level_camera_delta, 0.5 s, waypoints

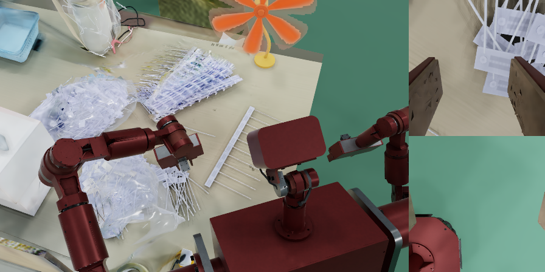R 473 1101 640, -10 97 24, 96 3 27, 74. L -67 1079 593, 11 99 12, -94 15 -32, 37. Camera 1161, 0 84 55, 100 0 0

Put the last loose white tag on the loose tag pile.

R500500499500500500500 L507503533506486499499
